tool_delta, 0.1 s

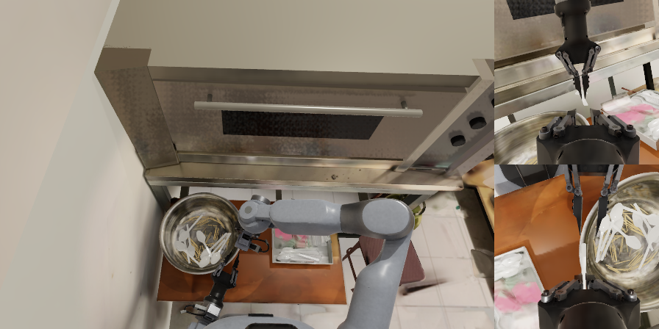R 18 1135 348, -10 99 13, -93 -14 33, 6. L -16 1134 275, 37 13 92, 89 23 -39, 25. Camera 1316, 2 87 50, 100 -2 0

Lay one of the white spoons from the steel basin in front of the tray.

R501497499501499507494 L505507507498502501499
